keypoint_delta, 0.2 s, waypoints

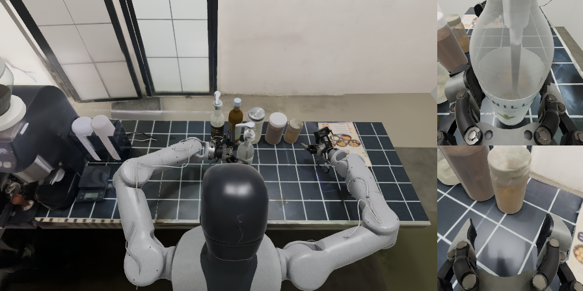R 469 1008 730, -46 38 80, 87 0 50, 90. L 137 953 606, 99 14 0, 0 0 -100, 80. Camera 1117, 1 82 57, 100 -1 0

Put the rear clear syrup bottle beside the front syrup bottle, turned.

R501500501495500495502500501 L479499501509499539489499515
